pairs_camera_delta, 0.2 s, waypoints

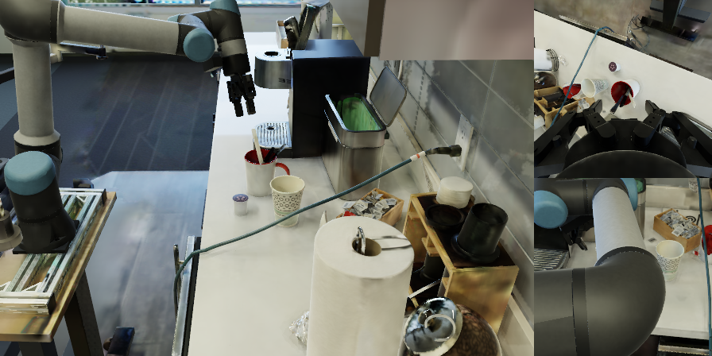R -59 -176 1431, 19 97 13, -39 -5 92, 85. Camera 799, 0 -86 -51

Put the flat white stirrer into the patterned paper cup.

position x=+5 y=+1 z=+18 rotation rx=+0.3 ry=+6.5 rz=-0.2
